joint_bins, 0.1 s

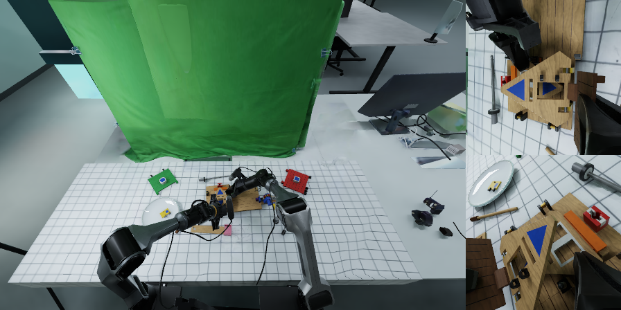R joints 17 137 -98 58 50 -78, 440 4 35, 3 77 -64, 86 -35 -38, 0. L joints -44 100 -59 23 26 23, 316 34 75, 44 -21 -87, -90 -12 -43, 4. Camera -58 -43 899, 65 2 -76, 2 -100 -1

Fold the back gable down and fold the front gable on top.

128 128 128 128 128 128 0 128 128 128 128 128 128 0
